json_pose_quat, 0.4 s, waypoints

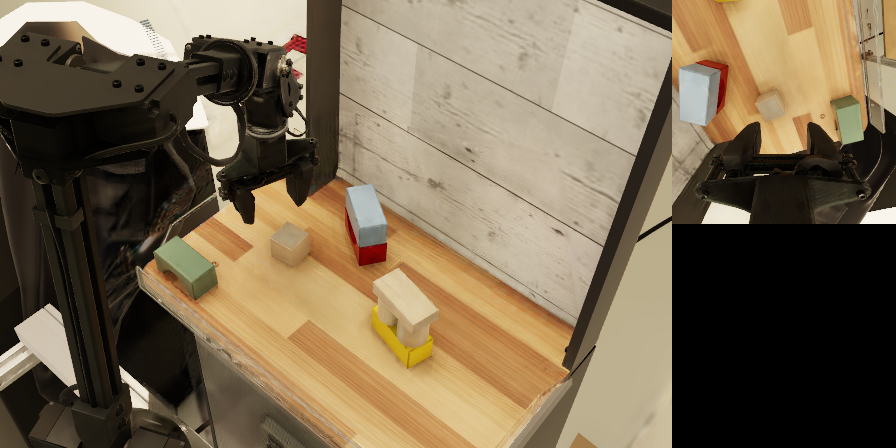R 276 127 91, 0 1 -100, -95 32 0, 43. Camera -99 -299 677, 50 45 -74, 67 -74 0
{"arm": {"position": [0.276, 0.127, 0.091], "rotation": [0.004, -0.581, 0.814, 0.003], "gripper": 0.043}}

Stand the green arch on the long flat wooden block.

{"arm": {"position": [0.204, 0.176, 0.058], "rotation": [0.002, -0.689, 0.724, -0.001], "gripper": 0.044}}
